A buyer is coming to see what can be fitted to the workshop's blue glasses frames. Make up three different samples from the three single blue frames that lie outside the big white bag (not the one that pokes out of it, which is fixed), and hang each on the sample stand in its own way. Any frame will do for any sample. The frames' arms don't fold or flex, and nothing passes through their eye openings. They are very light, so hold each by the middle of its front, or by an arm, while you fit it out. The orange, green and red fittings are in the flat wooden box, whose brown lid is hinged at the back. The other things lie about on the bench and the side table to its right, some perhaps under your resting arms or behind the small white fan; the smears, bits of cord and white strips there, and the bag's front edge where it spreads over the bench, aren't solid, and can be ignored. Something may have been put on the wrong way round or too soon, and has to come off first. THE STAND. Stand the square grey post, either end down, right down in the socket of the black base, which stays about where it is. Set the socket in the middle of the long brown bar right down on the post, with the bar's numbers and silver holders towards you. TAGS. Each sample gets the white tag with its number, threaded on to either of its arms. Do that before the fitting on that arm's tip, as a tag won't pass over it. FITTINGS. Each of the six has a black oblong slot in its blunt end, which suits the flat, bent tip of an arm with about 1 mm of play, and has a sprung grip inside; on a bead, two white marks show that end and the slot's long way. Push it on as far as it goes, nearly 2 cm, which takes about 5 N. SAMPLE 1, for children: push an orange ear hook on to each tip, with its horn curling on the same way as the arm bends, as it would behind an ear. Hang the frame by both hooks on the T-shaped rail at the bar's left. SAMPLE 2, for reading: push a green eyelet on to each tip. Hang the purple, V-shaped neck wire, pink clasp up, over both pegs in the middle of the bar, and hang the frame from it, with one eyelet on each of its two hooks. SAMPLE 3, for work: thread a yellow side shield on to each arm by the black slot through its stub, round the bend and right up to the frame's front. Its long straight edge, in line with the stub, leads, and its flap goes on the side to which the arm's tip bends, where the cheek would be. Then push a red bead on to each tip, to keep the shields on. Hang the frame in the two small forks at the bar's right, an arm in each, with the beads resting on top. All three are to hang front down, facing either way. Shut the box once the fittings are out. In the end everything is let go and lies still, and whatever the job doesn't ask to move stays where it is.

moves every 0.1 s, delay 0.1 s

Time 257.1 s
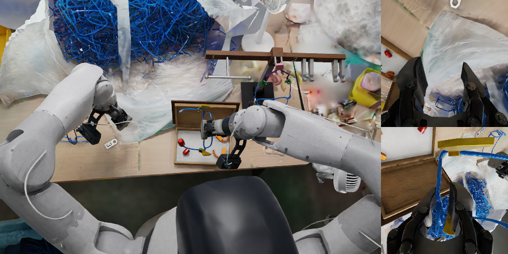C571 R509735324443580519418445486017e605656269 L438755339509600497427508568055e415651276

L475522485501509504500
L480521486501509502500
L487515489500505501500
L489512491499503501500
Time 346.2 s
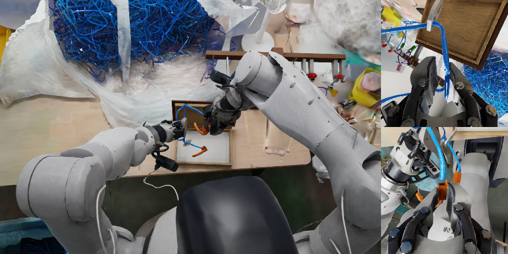C571 R511711317456588484589541481012e581643263 L495741331560562550420545541017e447632264

R500502502
R500501501
R501500500
hold
R501501502
R501502505501501500490
R500503508501498502490
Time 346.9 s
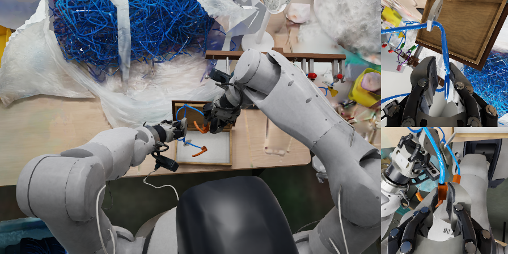C571 R511712319457589484589540481012e580644264 L495741331560562550420545541017e447632264

R500504509501495503490
R500503506500497502490
R500502505499497502490
R501502506500496502490
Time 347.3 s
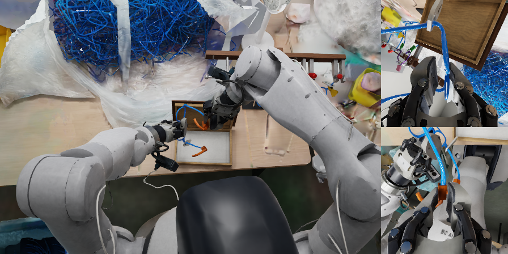C571 R511713322455587482589543485012e580646267 L495741332560562550420544541017e447632264

R501503507500497502490e507509512
R501502505e507507509
R500501505499499501490
R500501506500499501490
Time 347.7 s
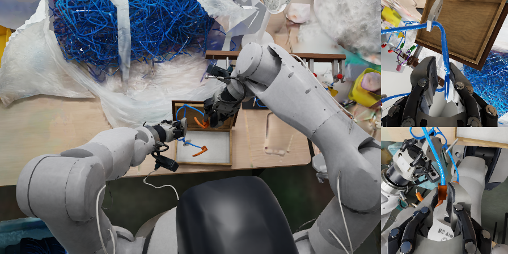C571 R511714324454586479589545489012e582648271 L495741332560562550420545541017e447632264

R500502507500499501490
R500502505
R501501504
R501501503e503503503
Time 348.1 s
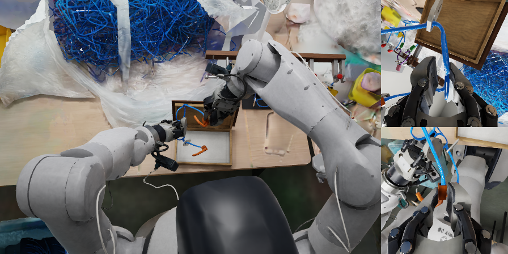C571 R511714325453585478588546490012e581650273 L495741332560562550420545541017e447632264

R501501503e503503503
R500501503
R500501503
R500500503
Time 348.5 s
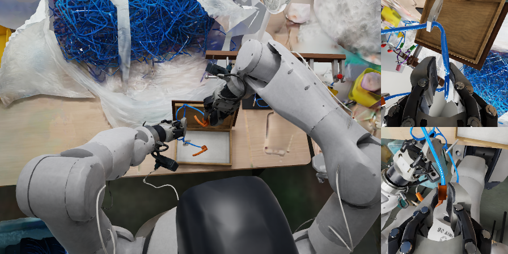C571 R511714325453585478588546490012e582650273 L495741332560562550420544541017e447632264

R500500503
R501501503
R501501503
R500500503
R500500503
R500501503
R500501503
R499500503503498501490
R498500503504497503490
R499501503503500501490
R500502504501504499490
R500501504501503498490
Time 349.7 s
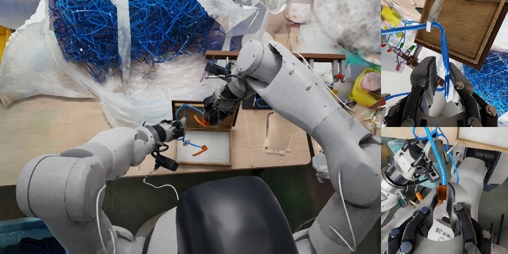C571 R511714325452585479588548492012e583650273 L495741332560562550420544541017e447632264

R500501504
R500501503
R500501503
R500501503
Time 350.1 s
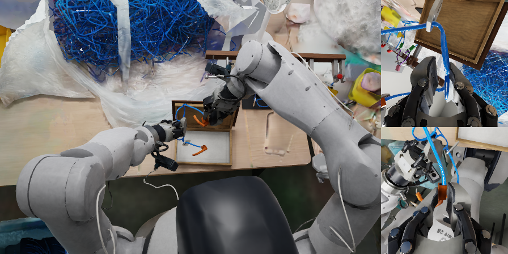C571 R510714325452585479588547491012e582650273 L495741332560562550420544540017e447632264

R500501503
R500501503
R500501503
R500501503
R500501503
R500501503
R500501503
R500501503
R501501504501501500515
R501500504501501500515
R508488505501501500511
R514475506 L496500502
R510470506503501498500 L497500502
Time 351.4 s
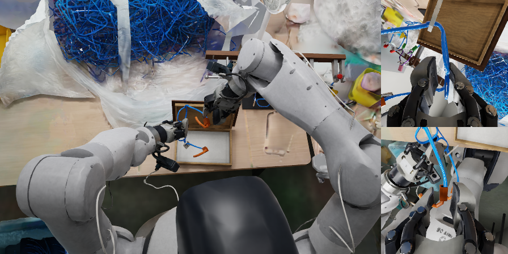C571 R512712326453586480588546491026e582650272 L496741331561562549421545541017e447632264

R504472503505501495500 L498500502
R493486502507501492500e489494494 L483504503499495500490
R485500506509501491500e486496497 L469507505498491499490
R479506504508500492500 L462509505497490498490
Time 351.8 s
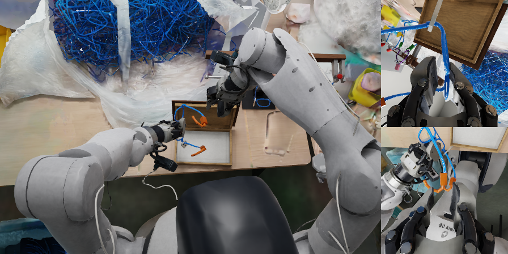C571 R513704328460591488592539492026e579647270 L492741332559562551419545538017e446632264

R488504502505500495500 L475506504498493499490
R489508508506500494500 L474508504498492499490
R486515516508501492500 L468509504498491499490
R482520517508501491500 L461511504497489499490
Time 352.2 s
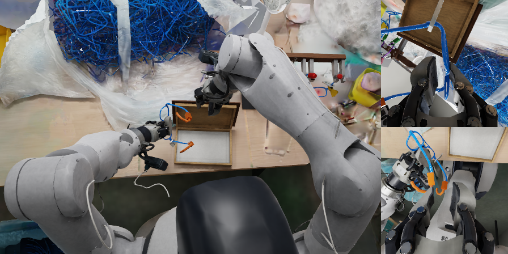C571 R507708332469595497595531495026e572647270 L481743333555562556417548528017e441633265

R489513511504500494500 L475507502498493499490e485504502
R490514513504500495500 L476508502498493499490e484504502
R489520521506501494500 L469509504498491499490
R488526522506501492500 L462511505498490499490
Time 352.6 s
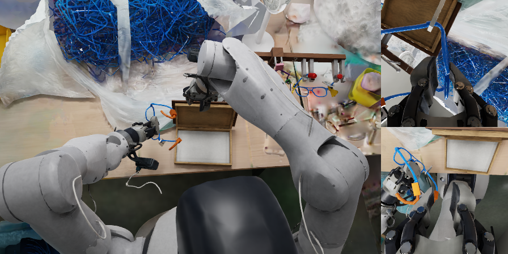C571 R502714338478597506598522497026e564649273 L470746334550562560415550518017e436634265

R492517515504501495500 L474507503498493499490
R493516516503501496500 L474507503498492499490
R492521522505501495500 L468508504498491499490
R490527524505500494500 L461510505497489499490
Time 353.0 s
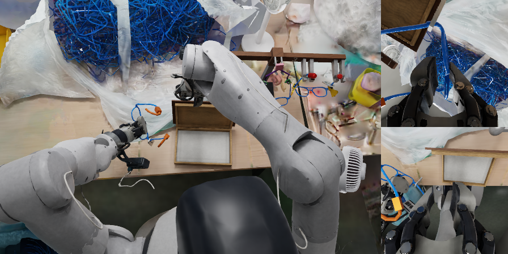C571 R498722346486598512599514497026e556654277 L459749336544563564415552507017e431636266

R494517515503500496500 L473507503498493499490
R494517516503501497500 L474507503499493499490
R493521523504501496500e487525516 L468509504498491499490
R492526523504501495500e485530518 L464510504497490499490
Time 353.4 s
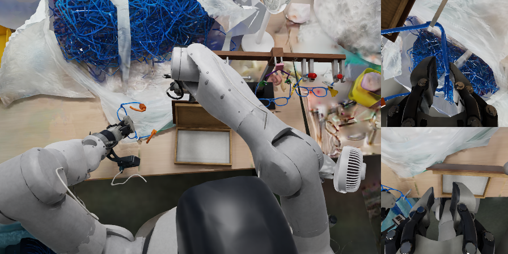C571 R495730354493598519600508497026e549661281 L447751337538564567416554497017e428637266

R491518514 L474507502498493499490
R493514511501500498500 L487504501499497500490
R497513514502500498500 L495503500
R497514512502500498500 L497502500
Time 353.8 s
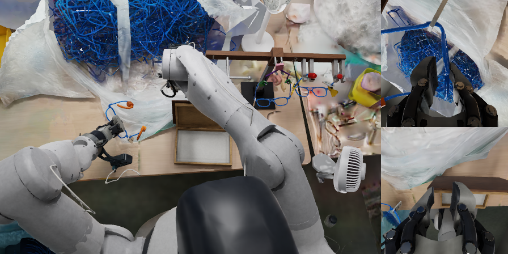C571 R493737360497598522600504497026e544670285 L440753338534564568417555490017e425639267

R498511510 L498502500
R498508508501500499500 L498502500
R499507507 L497502500
R499505505501501499500 L497502500
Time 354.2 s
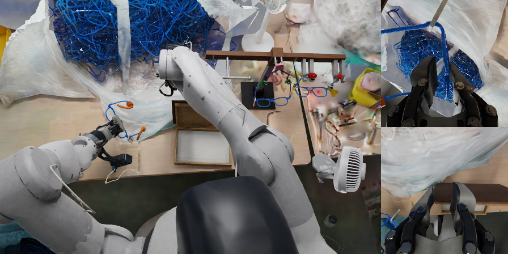C571 R492742364499597524600502497026e540677288 L440753338534564568417555490017e425639267

R499505504 L498502499
R496504503 L498502499
R497505503 L498502499
R496505502500500500500 L498502499
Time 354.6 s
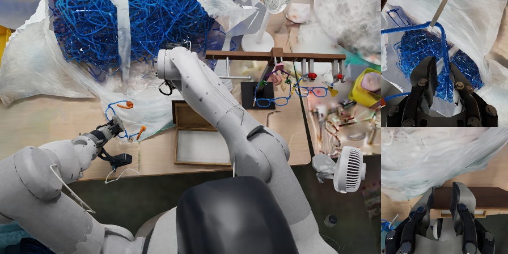C571 R492743367501597525600500496026e539681289 L440753338534564568417555490017e425639267

R497503501 L498502499
R495502498 L498502499
R498500499 L498502499
hold
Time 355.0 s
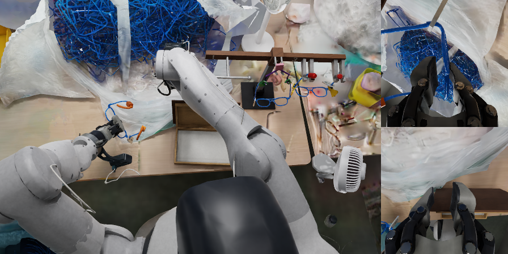C571 R491744367502597525600499496026e539683290 L439753338534565568417555489017e425639267

hold
hold
R499514496500500501474
R499529492500500501474
R499533487498499500486
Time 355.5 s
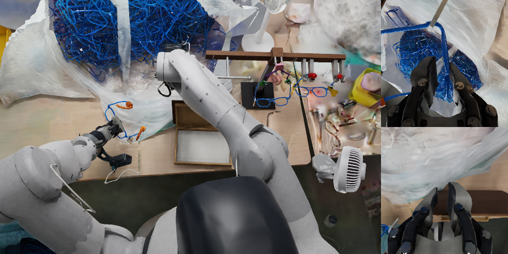C571 R491748367501596527600500496007e541682290 L439753338534565568417555489017e425639267

R498513480
R498497474
R497488468
R497488464
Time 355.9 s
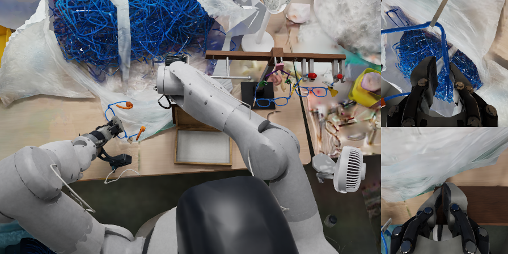C571 R491752359501597525600500496000e547677291 L439753338534565568417555489017e425639267

R498492474
R498496474
R498498468
R497498474e499479485
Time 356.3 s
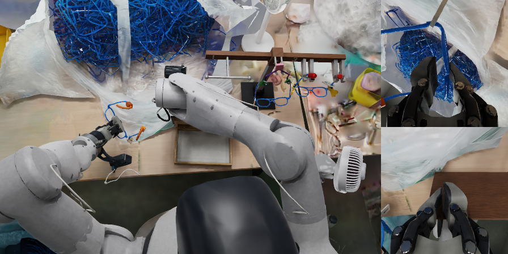C571 R490750347500597525600501496000e552670289 L439753338534565568417555489017e425639267

R501501476
R502505472
R499505474e497484487
R500507476e495486487
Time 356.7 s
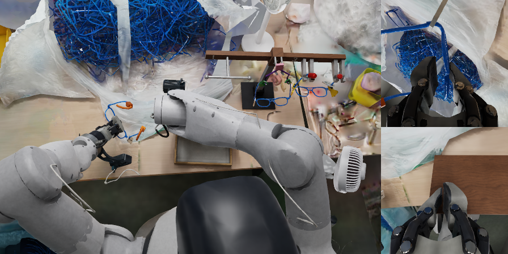C571 R489751336500597524600501496000e553663284 L439754338534565568417555489017e425639267

R502511474
R501511477
R500513478e491490488
R499517476e488489485
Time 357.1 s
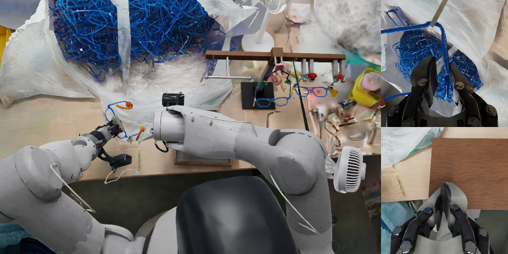C571 R489755328501597525600500497000e553660281 L439754338534565568417555489017e425639267

R503514482
R503518484
R501523482
R502520482
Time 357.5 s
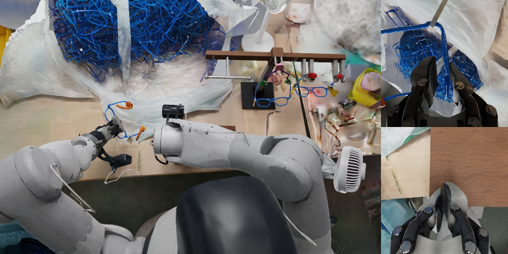C571 R488762320500597526600501496000e549658278 L439754338534565568417555489017e425639267

R501519487
R500520490
R502521489
R502516492
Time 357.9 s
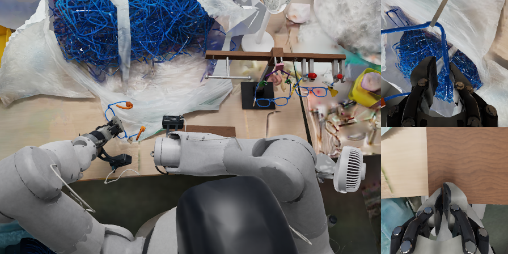C571 R488770315500597525600501497000e546659278 L439754338534565568417555489017e425639267

R501509495
R501508496
R501509497e504508509
R502508497e505509511
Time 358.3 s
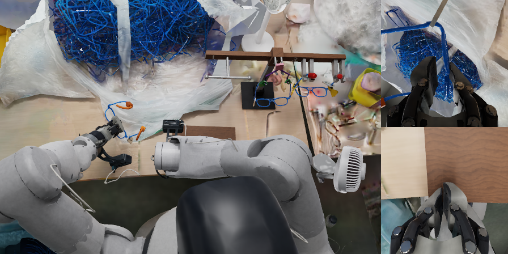C571 R488773313501597526600500497000e545661279 L439754338534565568417555489017e425639267

R500506496
R500504498
R500504498
R500505498
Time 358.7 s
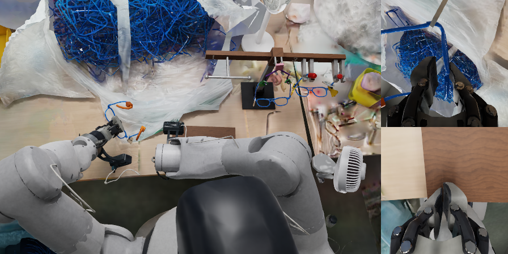C571 R488775312500597525600500497000e546663281 L439754338534565568417555489017e425639267

R501506498e503506506
R502505499e504507507
R500505498
R500504498
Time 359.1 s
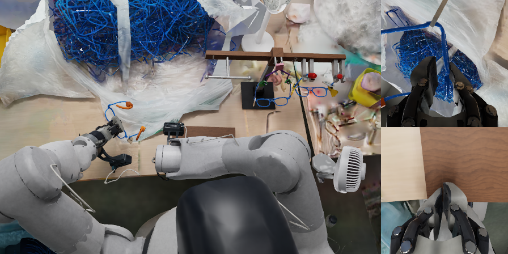C571 R489777312501597525600500497000e547665283 L439754338534565568417555489017e425639267

R500503499
R500502499
R500502498
R500502498
R500502498
R500502498
R500502498
R500502498
R500502498
R500502498
R500502498
R500502498
R500502498
R502487499500501500540
R504472499500502501540
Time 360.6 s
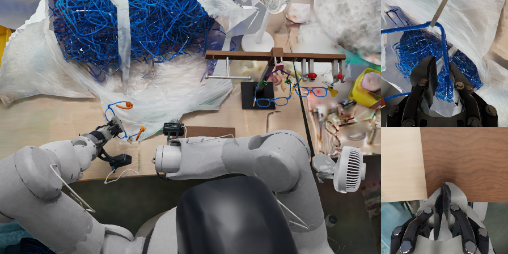C571 R489777312501597525600500496005e547664283 L439754338534565568417555489017e425639267

R504463502500502502535
R514469501501506504516 L508501502499494497490
R525476501501511506505 L516503503498489494490
R527483500501510505500e522477482 L521504501497491494490
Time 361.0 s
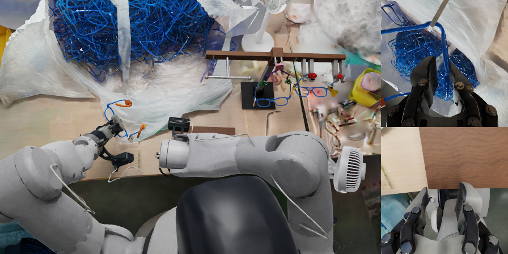C571 R493765312498597525599505489044e555657279 L440754339531564570420557483017e425639267

R528484502501510505500e521478480 L525504501497490494490
R532482502501512505500 L530504502497489493490
R529484503502511505500 L530504499498492494490
R528485501501511505500 L532503500498491494490
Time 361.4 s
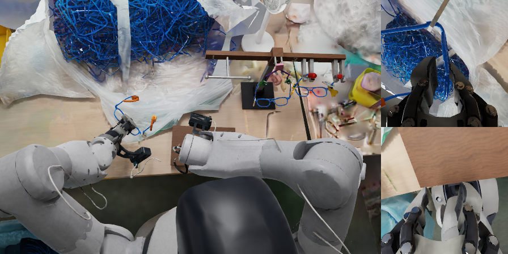C571 R502759312494596526596512475044e564650273 L448755340525565572428562469017e425640269

R531484500501512506500 L536504501497489493490
R527485502501510505500e523487478 L536503500497492494490
R526486500501510505500e520488477 L536503500497493495490
R528485501501511506500 L538503501498491494490
